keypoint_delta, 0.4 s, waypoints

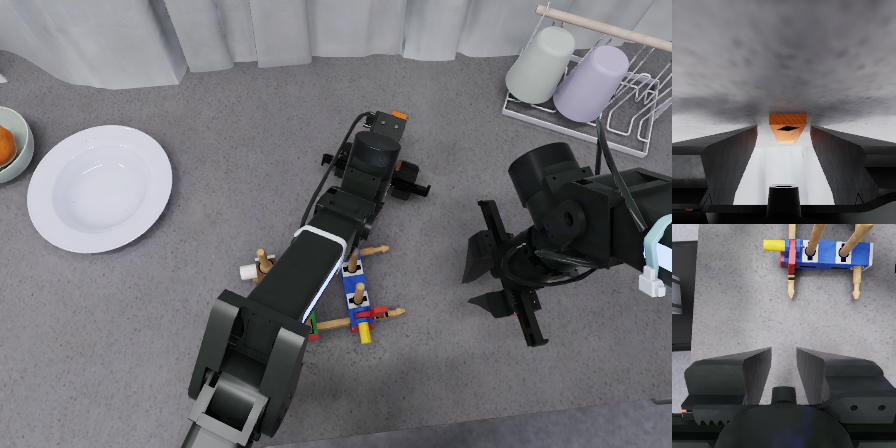R 175 618 165, -31 95 -5, -20 -1 98, 23. L 86 745 422, 27 64 72, -93 0 36, 49. Camera 756, 1 92 38, 100 -1 0

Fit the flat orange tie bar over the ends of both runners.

R500500500501500495499500504 L498500501543502481452502517
